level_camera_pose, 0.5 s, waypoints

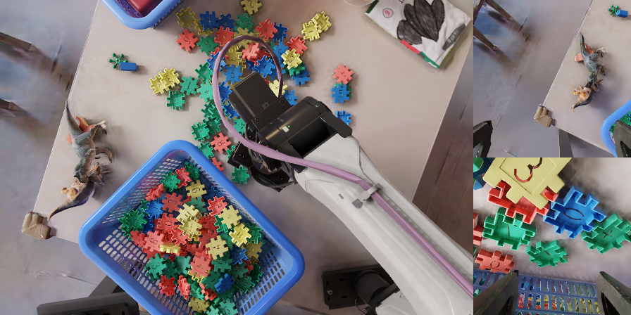R 61 500 -54, -16 94 -31, 87 -2 -50, 55. L -369 236 -124, -6 88 47, 99 1 11, 90. Camera 550, 6 100 -6, 100 -6 0
R515625236484594469587498450055 L408559219494588547599501511090

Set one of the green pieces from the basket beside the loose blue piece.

R511629233486594469588498453056
